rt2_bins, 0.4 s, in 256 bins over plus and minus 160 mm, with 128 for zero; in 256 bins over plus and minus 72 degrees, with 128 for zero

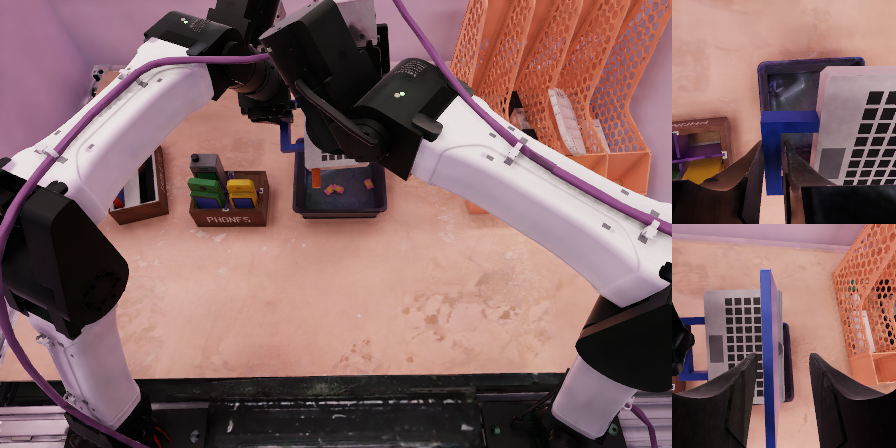R 397 -18 306, 92 -14 -37, -8 -98 18, 40. L 455 94 195, 58 -19 -79, -6 -98 20, 14. Camera -24 18 701, 48 -1 -88, -1 -100 0

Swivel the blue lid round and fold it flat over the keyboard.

0 127 128 128 128 128 128 139 128 128 128 128 128 128 255
